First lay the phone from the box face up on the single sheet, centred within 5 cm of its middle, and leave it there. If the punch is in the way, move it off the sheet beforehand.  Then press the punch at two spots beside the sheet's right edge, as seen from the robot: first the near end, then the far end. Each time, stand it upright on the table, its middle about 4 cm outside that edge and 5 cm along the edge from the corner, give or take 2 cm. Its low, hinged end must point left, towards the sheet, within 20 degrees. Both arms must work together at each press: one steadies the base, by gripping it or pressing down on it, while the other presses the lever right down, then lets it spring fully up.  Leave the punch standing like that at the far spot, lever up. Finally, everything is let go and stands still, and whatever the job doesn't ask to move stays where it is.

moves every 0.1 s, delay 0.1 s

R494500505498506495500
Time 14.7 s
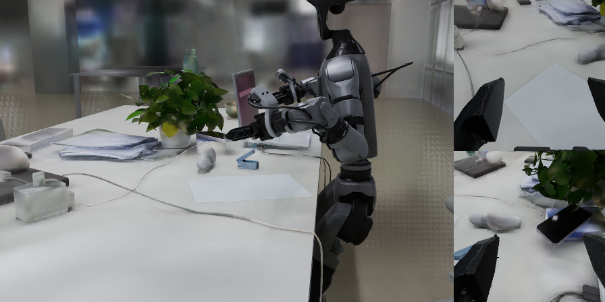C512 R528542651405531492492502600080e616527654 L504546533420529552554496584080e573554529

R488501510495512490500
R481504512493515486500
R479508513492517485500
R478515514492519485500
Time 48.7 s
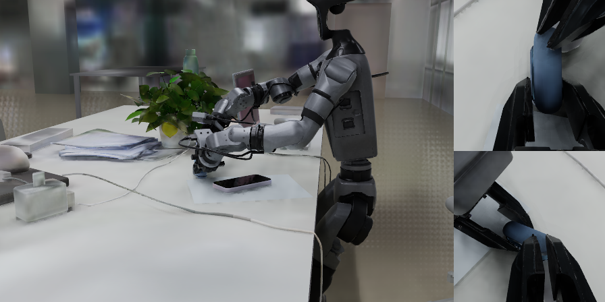C512 R478575588456568442420500560008e540529630 L479585585469560574592500539028e540549543

R505516502 L501503499
R505516502 L501503499
R505516502 L501503499
R505515502 L501503499
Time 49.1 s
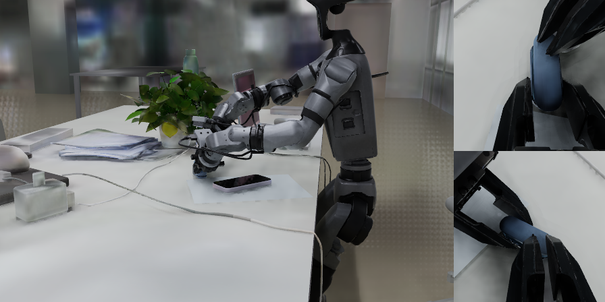C512 R478578589456568442420500560008e540530629 L479585585469560573592500538028e539549543

R506512502 L502503499
R506510501 L502503499
R506510501 L501502499
R506510501 L501502499
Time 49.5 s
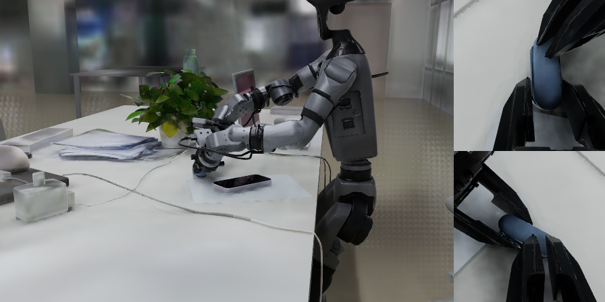C512 R478578589456568441420500560008e540530628 L479585585469561573592500538028e539549543

R506510501 L501502499
R506509501502499497500 L502503499
R506509501502500497500 L502502499
R506509502501500497500 L501502499
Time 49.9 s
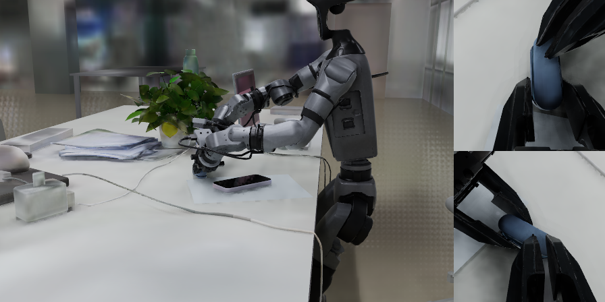C512 R478578589456568441420499560008e540530628 L479585585469561573592500538028e539549543

R505507501 L502502499
R505507501 L502502499
R505507501 L501502499
R505507501 L501502499
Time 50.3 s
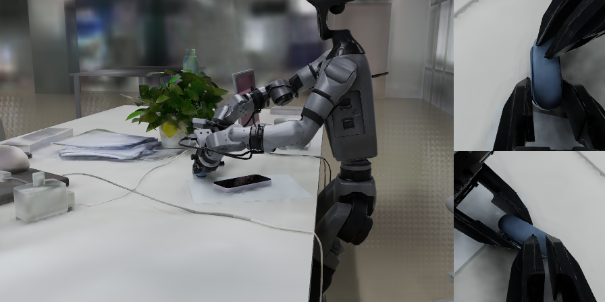C512 R478578589456568441420499560008e540530628 L479585585469561573592500539028e539549543

R505507501 L501502499
R505507501 L501502499
R505506501 L501502499
R505506501 L501502499
R505507501 L501502499
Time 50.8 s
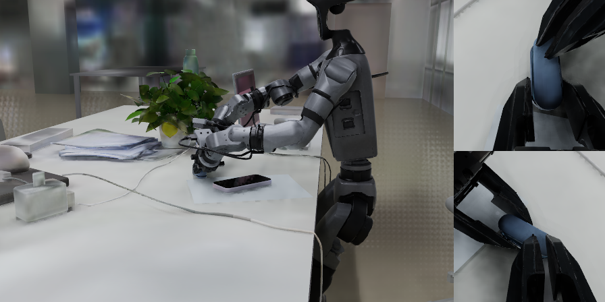C512 R478578589455568441420499560008e540530628 L479585585469561573592501539028e539549543

R505506501 L501502499
R505506501 L501502499
R504494498501495497500 L501500499
R504482496502491497500 L501498499
